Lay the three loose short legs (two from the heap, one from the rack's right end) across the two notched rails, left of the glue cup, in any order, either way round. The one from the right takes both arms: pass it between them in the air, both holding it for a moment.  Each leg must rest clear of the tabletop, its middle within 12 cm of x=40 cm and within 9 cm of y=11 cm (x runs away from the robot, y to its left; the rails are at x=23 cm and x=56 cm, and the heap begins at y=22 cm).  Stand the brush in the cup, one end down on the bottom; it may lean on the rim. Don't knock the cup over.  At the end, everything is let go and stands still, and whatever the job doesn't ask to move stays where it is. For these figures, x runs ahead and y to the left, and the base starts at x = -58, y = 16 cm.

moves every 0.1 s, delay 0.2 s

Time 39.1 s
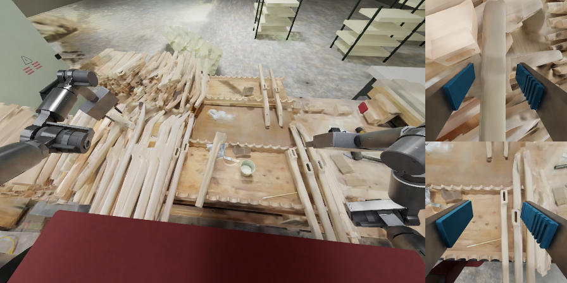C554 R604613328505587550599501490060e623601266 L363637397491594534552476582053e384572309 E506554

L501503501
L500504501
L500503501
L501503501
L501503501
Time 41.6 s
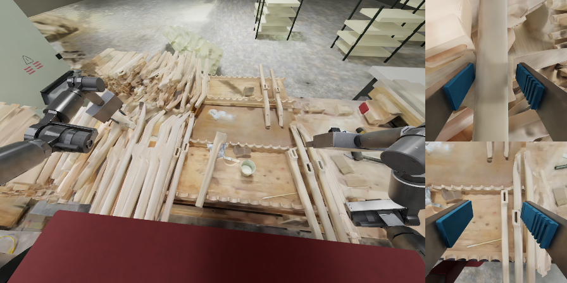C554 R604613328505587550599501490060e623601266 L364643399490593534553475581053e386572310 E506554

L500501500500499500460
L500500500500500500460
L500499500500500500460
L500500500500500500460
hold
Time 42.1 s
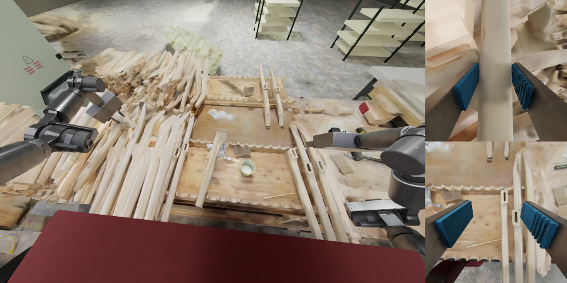C554 R604613328505587550599501490060e623601266 L364644398490594534552476582041e386574309 E506554

L509492493
L518485486
L519487480
L519486482
L520485483
L521484483
L522483485501501500490
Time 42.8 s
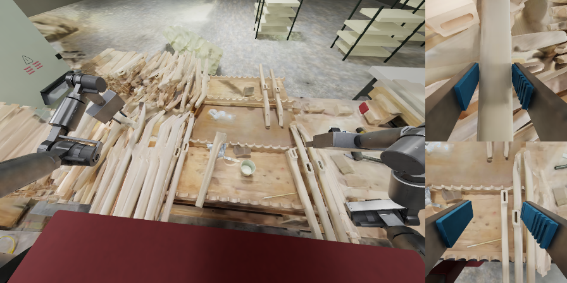C554 R604613328505587550599501490060e623601266 L375635390490594533552476582041e387585305 E506554

L523481487502503501490
L527478488502505502490
L530475490504506502490
L534473493505509503490
L536471495506510504490
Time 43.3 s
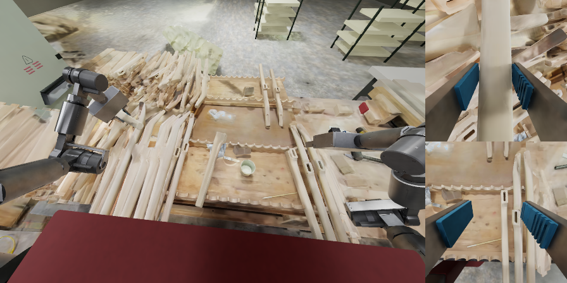C554 R604613328505587550599501490060e623601266 L389624383491592538557474578041e391590303 E506554

L538468496507511504490
L538469496507511504490
L538468496507512504490
L538468496507512504490
L538468497508512504490
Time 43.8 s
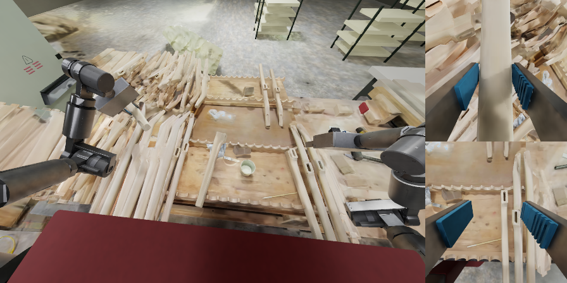C554 R604613328505587550599501490060e623601266 L409607380494586550574470560041e398590305 E506554

L539468496508512504490
L539467496507511505490
L539467497507511505490
L538467497508512504490
L538467496508512504490
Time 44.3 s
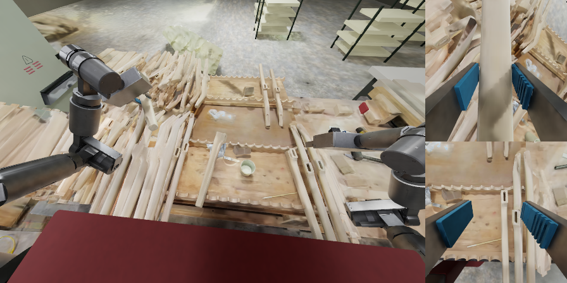C554 R604613328505587550599501490060e623601266 L430590378499578562587470538041e406585309 E506554

L522481498504506502490
L505495500
hold
hold
hold
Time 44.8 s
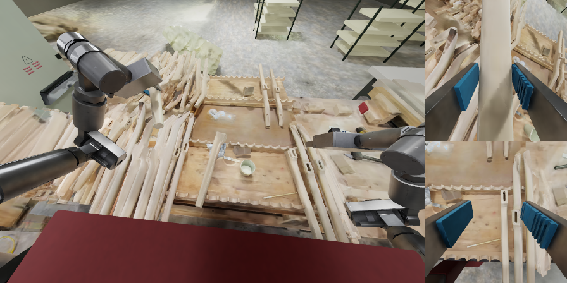C554 R604613328505587550599501490060e623601266 L441582377504574567592471527041e410582311 E506554

L501503501e499503499
L505515502501502501490e498511495
L511530503501504502490e495523489
L517546501500506502490e494531482
L523557496501508502490e492538475
L528566489501510501490e490542468
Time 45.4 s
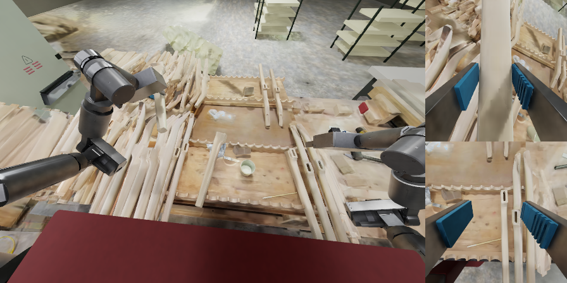C554 R604613328505587550599501490060e623601266 L445593378506573568594472521041e408590306 E506554

L534571479500512500490e490543462
L538573468499514500490e490541457
L541571457499515499490e489537454
L544565447498515497490e488533452
L543557441498515495490e489527452
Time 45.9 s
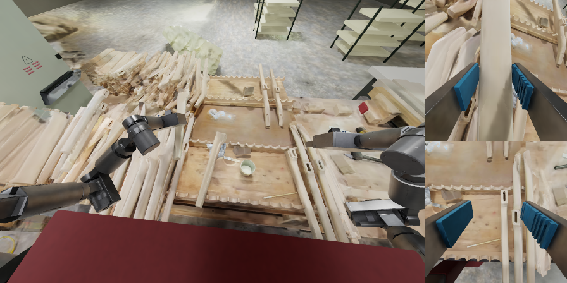C554 R604613328505587550599501490060e623601266 L464630365522572566596472498041e403610287 E506554

L539546440497514494490e489521455
L532535445497512495490e492515462
L525523456498509495490e494510470
L514512474498505497490e496505483
L505504491e499501494
